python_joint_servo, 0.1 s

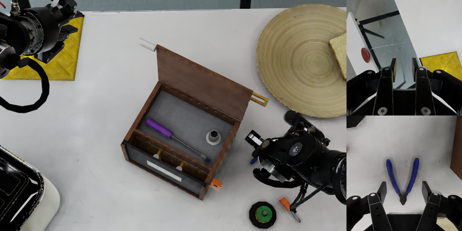R joints 86 -16 -45 78 14 -14 -27, 403 -226 29, 28 -11 -95, 66 75 11, 63. L joints -104 23 48 -50 -50 -19 24, 603 179 302, 56 -32 -76, -66 39 -65, 29. Camera 101 5 1175, 33 -1 -94, -3 -100 0
right.servo_j([1.500, -0.272, -0.780, 1.355, 0.240, -0.249, -0.465])
right.gripper.move(0.063)
left.servo_j([-1.816, 0.395, 0.842, -0.871, -0.879, -0.340, 0.422])
left.gripper.move(0.029)

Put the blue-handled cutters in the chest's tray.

right.servo_j([1.476, -0.256, -0.782, 1.328, 0.239, -0.244, -0.459])
right.gripper.move(0.064)
left.gripper.move(0.028)
